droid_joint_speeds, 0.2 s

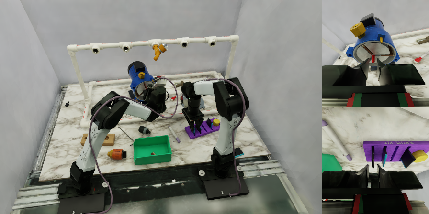R joints 14 98 63 -54 0 1, 245 -241 60, -1 0 -100, 24 -97 0, 23. L joints -52 127 80 45 -64 17, 452 -12 161, 98 21 -1, 20 -92 -33, 24. Camera -425 22 886, 71 -9 -70, -12 -99 0

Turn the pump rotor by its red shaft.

[0.00, 0.00, 0.00, 0.00, 0.00, 0.00, 0.74, 0.01, 0.00, 0.00, -0.02, 0.00, -0.01, 1.00]
